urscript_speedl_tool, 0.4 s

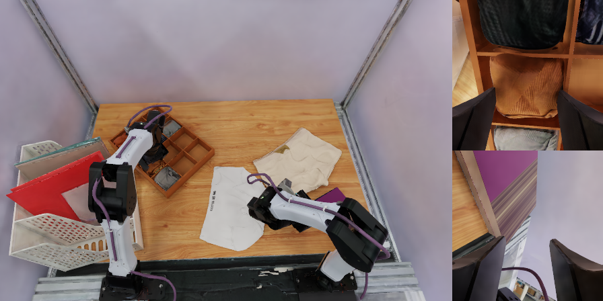R 312 855 274, 78 50 37, 45 -86 23, 50. L -271 926 509, -36 91 21, 68 10 73, 58. Camera 979, 1 85 52, 100 -2 0

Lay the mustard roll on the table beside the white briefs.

speedl(in_tool([0.000, 0.000, 0.000, 0.00, 0.00, 0.00]), a=5) # right
rq_move(109) # right
speedl(in_tool([0.010, 0.017, 0.005, 0.00, -0.01, -0.01]), a=5) # left
rq_move(116) # left
